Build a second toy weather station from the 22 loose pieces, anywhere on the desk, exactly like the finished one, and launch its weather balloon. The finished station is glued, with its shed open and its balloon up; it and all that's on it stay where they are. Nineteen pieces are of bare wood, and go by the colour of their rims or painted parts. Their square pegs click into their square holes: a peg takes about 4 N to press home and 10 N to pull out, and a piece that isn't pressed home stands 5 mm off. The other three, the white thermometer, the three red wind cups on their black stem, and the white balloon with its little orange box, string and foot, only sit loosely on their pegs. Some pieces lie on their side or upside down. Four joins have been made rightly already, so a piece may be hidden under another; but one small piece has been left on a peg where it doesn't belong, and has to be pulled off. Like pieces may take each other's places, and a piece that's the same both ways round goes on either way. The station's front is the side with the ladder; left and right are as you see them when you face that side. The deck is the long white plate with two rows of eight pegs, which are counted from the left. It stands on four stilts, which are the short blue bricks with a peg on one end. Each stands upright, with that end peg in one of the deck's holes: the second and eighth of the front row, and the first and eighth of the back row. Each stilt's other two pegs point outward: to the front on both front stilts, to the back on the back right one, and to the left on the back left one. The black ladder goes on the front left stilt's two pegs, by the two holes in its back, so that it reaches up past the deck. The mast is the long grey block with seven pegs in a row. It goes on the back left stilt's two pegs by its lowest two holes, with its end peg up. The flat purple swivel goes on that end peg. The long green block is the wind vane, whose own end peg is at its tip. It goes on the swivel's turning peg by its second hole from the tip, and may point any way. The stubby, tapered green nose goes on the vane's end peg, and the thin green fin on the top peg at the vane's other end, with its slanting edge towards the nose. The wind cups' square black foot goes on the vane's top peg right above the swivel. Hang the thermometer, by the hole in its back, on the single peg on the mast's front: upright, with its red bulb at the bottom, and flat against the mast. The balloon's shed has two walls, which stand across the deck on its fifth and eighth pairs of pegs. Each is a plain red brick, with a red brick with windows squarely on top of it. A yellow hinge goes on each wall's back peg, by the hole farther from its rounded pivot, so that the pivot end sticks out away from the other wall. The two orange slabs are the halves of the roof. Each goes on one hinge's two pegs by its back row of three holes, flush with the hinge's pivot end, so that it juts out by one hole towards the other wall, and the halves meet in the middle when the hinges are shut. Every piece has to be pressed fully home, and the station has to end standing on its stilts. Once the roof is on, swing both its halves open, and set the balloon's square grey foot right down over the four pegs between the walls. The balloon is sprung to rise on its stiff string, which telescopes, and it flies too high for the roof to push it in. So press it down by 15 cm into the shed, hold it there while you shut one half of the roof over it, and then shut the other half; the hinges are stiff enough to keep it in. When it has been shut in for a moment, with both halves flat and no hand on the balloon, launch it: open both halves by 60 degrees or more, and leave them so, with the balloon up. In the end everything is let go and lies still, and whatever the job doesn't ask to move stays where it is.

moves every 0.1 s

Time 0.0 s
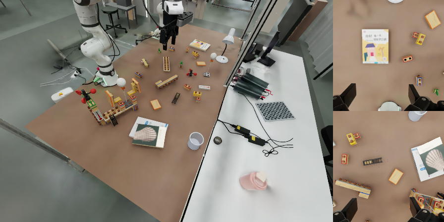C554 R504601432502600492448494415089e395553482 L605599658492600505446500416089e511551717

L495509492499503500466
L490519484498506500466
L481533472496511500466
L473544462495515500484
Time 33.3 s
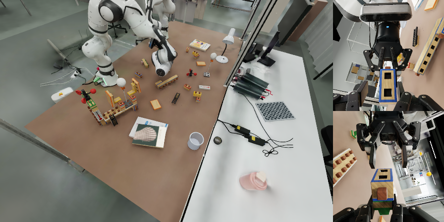C554 R519672536528517594533406507032e424567478 L508667540555515418466594495054e483569673

R507498500503502500490 L499502498
R507498500503501500490 L500502498
R506498500503501500490 L500502499
R506498500503501500490 L500502499
R506499500503501500490 L499502499
R506499500503501500490 L499502499
R506499500503501500490 L499502499
R506499500 L499502499
R506499500 L499502499
R506499500 L499501499
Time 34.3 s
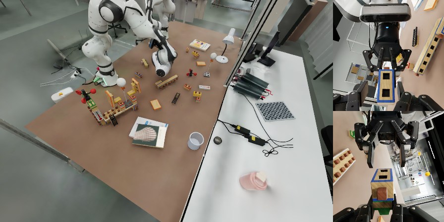C554 R520672535529515595533406505032e425567477 L508667540555516418466594495054e484569673

R505499501
R503499501
hold
hold
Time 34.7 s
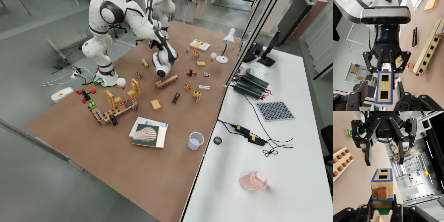C554 R521672536529514595533406504032e426568476 L507667540554516418466594495054e484569673

hold
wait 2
L505503494500501499500
L509505489500503498500
L509505490
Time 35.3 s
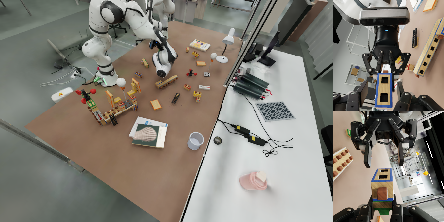C554 R521672536529514595533406504032e426568476 L508668538553515417467594497054e484570672

L510506489
L508504489
L506502488
L504501491
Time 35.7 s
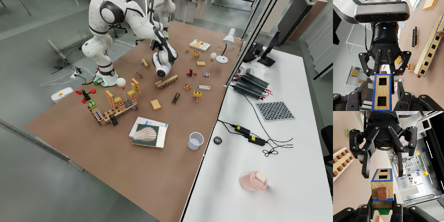C554 R521672536529514595533406504032e426568476 L511669536553515416468595497054e485572670

L504501492
L504501492
L504501492
L503501493
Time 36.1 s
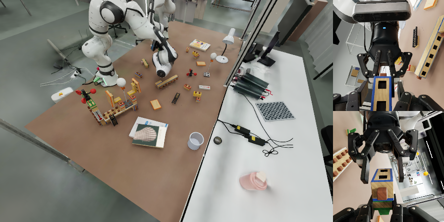C554 R521672536529514595533406504032e426568476 L512669533553515416468595497054e486573668

L503501494
L503501494
L502500495
L502500497
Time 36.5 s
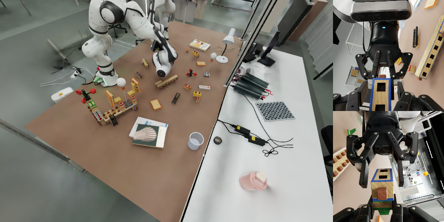C554 R521672536529514595533406504032e426568476 L513670532553515416468595497054e486574667

L501500498
hold
hold
hold
L500499500500500501460
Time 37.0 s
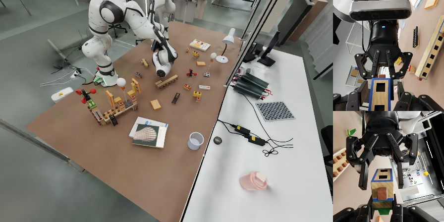C554 R521672536529514595533406504032e425568477 L513670532553515416468595497054e486574667

L500499500500500501460
L501499500499500501460
L501499500499500501464
L501499501499500500468
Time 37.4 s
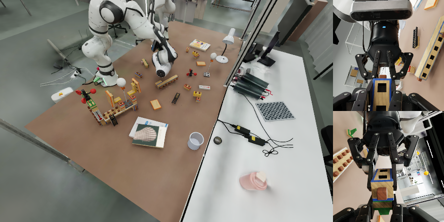C554 R521672535529515594533406504032e425568477 L513670531552515416467594497032e486574667

L501499501500500500468
L501499501500500500468
hold
hold
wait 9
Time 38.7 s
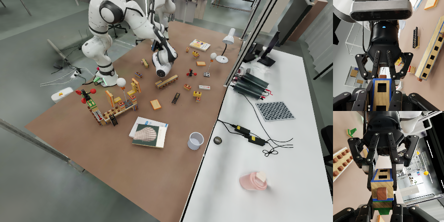C554 R521672535529515594533406504032e425568477 L513670531552515416467595497032e486574667

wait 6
R504500497500501500490 L488499500499501501490
R507500492499502500490 L478497498499503501490
R507500492 L477497498499503501490
R510500489499503500490 L469496497499504501490
R512500486499504500490 L463495496499505501490
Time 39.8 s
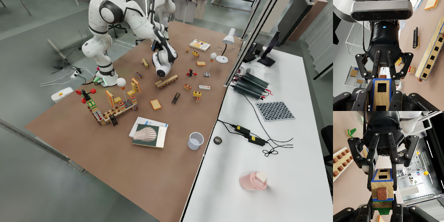C554 R521672535529514594533406504032e425568477 L513670531552515416467594497032e486574667

R512500486499504500490 L462495496499505501490
R514501485499505502490 L460494496499506501490
R516502484499506505490 L458494495499506501490
R518501484499503502490 L456494495499506501490
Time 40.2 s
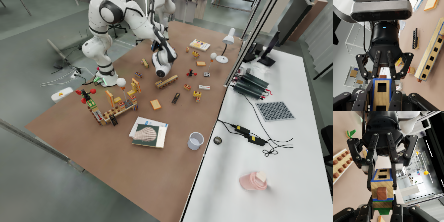C554 R520672535529514595535406503032e425567476 L512670531552516416467594497032e486574667

R519500484499500498490 L455493495499506501490
R520499482497502494490 L454493494499507501490
R523498481496506492490 L454493494499507501490
R524500480495510495490 L454494495499507501490
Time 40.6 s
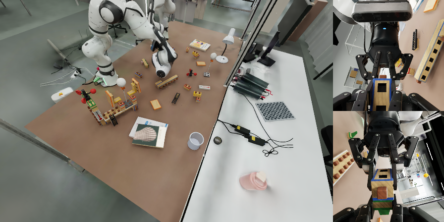C554 R519671535528514595533406504032e425567476 L511669531551515416467594497032e485574667

R524501478495514499490 L453494494499507501490
R525502479497511503490 L452494494499507501490
R519502483499505505490 L456495495499506501490
R511504489499499503490 L474495497499504500490
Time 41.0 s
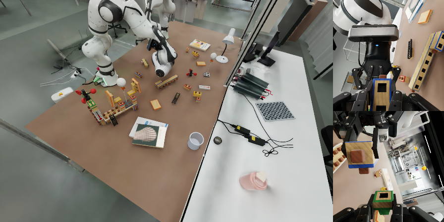C554 R524670533534514593534406502032e424567477 L500669530546516413466594499032e483574668

R509507490499495499490 L489495497
R506509490497497495490 L496495497
R505510489496501493490 L497495497
R503514488497503497490 L497495497
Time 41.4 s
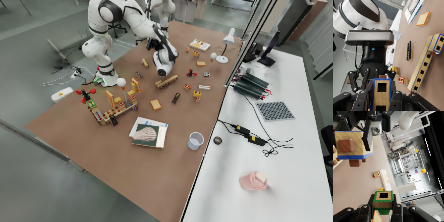C554 R525668533532514594531405503032e425567477 L499669530546516413466594499032e483574668

R502515488498503501490 L497495497
R502515489498503502490 L497495497
R503515489498503502490 L498495497
R503514489498503502490 L499496498
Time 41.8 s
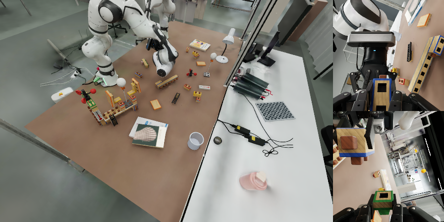C554 R525668532533514594531405503032e425567476 L498668529545515412465594499032e483574668

R503514489498503502490 L500498499
R503514489498503502490
R503514489498503502490
R503514489498503501490
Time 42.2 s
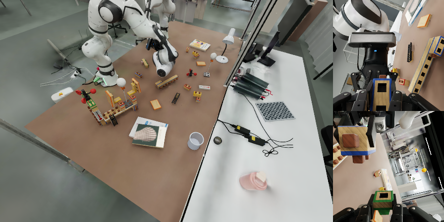C554 R525669532533515593532405503032e425567476 L498668529545515412465594498032e483574668

R503512491498502501490
R503509494
R502507497
R502505498
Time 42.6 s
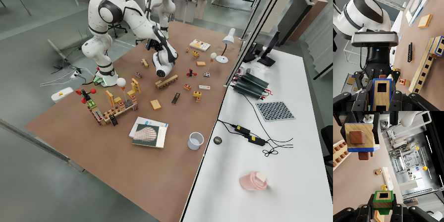C554 R525671530534515593533406503032e425567476 L498668529545515412465594498032e483574668

R502505498
R502505498
R502505498
R502505498
R502504498
R502503499
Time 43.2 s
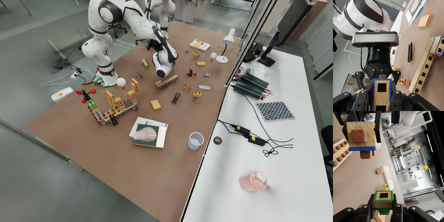C554 R526671530535516592533406504032e425567476 L498668529545515412465594498032e483574668

R502502499
R502501500
R502501499
R502501500
R502501500
R502501500
R502501500
R502500500
R502500500
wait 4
